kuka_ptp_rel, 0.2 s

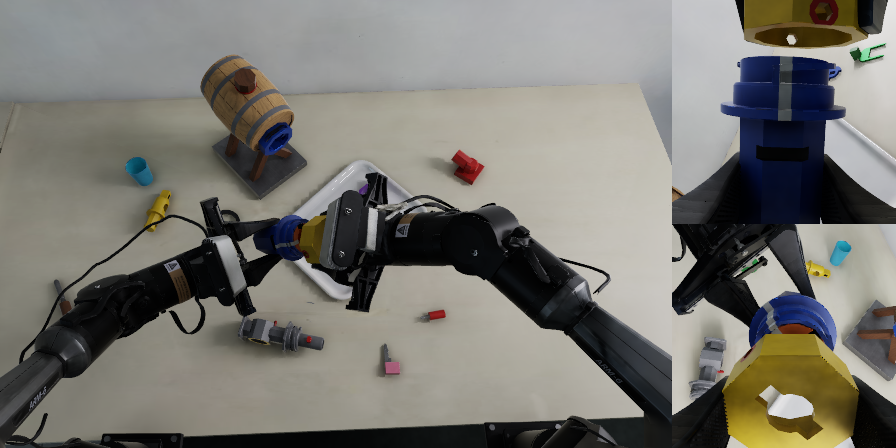R joints 38 83 -67 34 41 -65, 258 3 282, 29 69 -66, 96 -18 24, 62. L joints -13 79 -31 69 -46 -6, 285 76 236, 50 -82 -28, -74 -25 -62, 41. Camera 2 -4 857, 44 -1 -90, -3 -100 0

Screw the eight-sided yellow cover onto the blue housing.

R: PTP_REL {A1 0.57, A2 0.88, A3 -0.20, A4 -0.19, A5 -0.88, A6 0.29}
R: GRIP(49.0)
L: GRIP(28.0)
